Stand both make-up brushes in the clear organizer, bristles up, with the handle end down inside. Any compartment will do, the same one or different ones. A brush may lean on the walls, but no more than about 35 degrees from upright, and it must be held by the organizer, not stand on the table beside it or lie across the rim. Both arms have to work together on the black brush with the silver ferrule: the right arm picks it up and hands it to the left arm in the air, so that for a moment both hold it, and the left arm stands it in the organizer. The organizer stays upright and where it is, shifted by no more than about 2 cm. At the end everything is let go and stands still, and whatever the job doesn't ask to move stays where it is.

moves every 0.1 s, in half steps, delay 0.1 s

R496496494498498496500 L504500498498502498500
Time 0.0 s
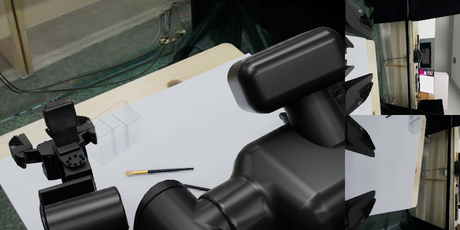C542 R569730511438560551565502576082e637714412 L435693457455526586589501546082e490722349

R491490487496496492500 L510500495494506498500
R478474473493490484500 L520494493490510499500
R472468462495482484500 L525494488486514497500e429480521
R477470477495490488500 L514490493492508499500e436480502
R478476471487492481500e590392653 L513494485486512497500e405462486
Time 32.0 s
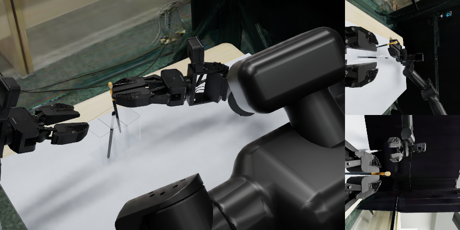C542 R465714504405490471470502595007e591687483 L452708476576533556558505419029e440683363

R500514500
R500516500
R500512500
R500508500
R500504500
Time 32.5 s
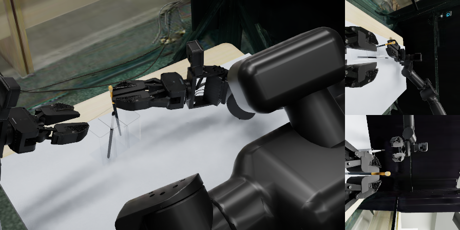C542 R465717504405490471470502595007e590689482 L452708476576533556558505419029e440683363

hold
hold
hold
R500502498500500500525
R500502500500500500525
R502502500500500500521
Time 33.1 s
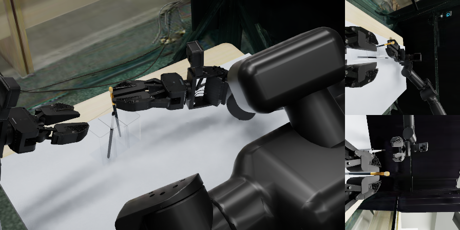C542 R465717504405490471470502595016e590689481 L452708476576533556558505419029e440683363

R502500500500500500509
R510500503
R518500507
R541500513
R553498515
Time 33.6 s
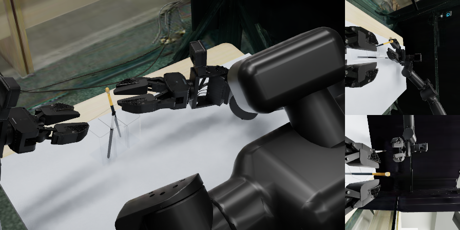C542 R468717504405490471470502595030e592689482 L452708476576533556558505419029e440683363

R541498513
R531494508
R530492504
R531494510
R524494506
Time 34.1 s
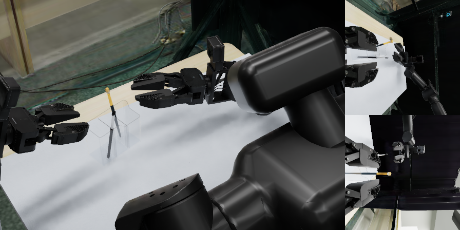C542 R478716508405490471470502596030e600687484 L452708476576533556558505419029e440683363

R518494503
R514496505
R512496503
R512496503
R512496503
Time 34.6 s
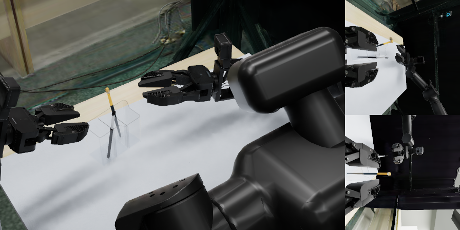C542 R482715509405490471470502595030e604686484 L452708476576533556558505419029e440683363

R512496503
R510496503
R506496502
hold
hold
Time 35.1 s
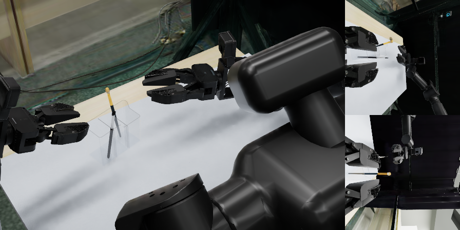C542 R484714509405490471470503595030e606685484 L452708476576533556558505419029e440683363

hold
hold
hold
hold
hold
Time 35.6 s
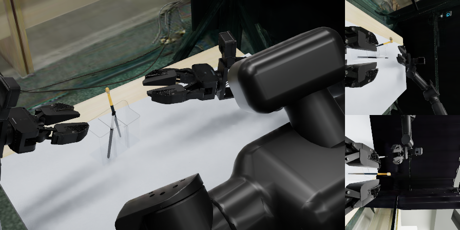C542 R484714509405490471470503595030e606685484 L452708476576533556558505419029e440683363

hold
hold
hold
hold
hold
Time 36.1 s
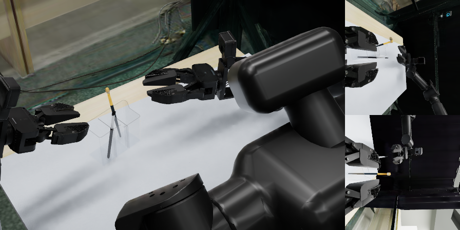C542 R484714509405490471470503595030e606685484 L452708476576533556558505419029e440683363

hold
hold
